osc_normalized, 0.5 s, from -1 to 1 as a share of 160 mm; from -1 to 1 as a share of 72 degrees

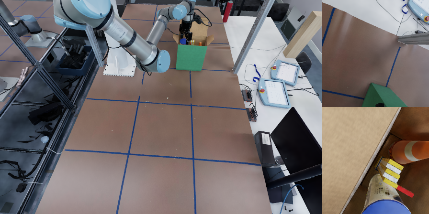R 523 37 243, -1 0 -100, 47 -88 -1, 84. L 784 214 419, 0 -29 -96, 33 -90 28, 1. Camera 421 -1128 995, -4 57 -82, 100 7 0

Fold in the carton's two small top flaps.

[-0.215, -0.024, 0.389, 0.141, -0.135, 0.283, -0.03, 0.004, -0.177, -0.072, 0.000, 0.009, -0.067, 0.98]
